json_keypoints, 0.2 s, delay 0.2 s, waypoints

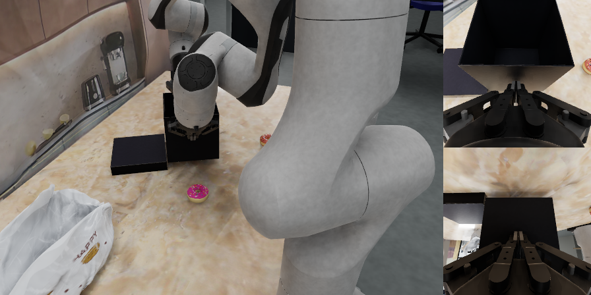R 472 -302 114, -41 73 -55, -87 -49 -1, 1. L 378 -139 115, 31 -54 -78, -87 -50 0, 1. Camera -3 623 631, 31 -78 -55, -93 -37 0
{"right": {"points": [520.4, -389.5, 180.6, 481.0, -297.0, 114.2, 462.4, -307.5, 114.1]}, "left": {"points": [340.8, -74.0, 209.1, 368.9, -144.3, 115.4, 387.6, -133.6, 115.5]}}

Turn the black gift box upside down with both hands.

{"right": {"points": [514.6, -383.0, 192.0, 474.7, -290.7, 125.7, 457.0, -300.6, 125.7]}, "left": {"points": [342.7, -79.5, 223.8, 371.0, -151.3, 131.4, 388.7, -141.3, 131.3]}}
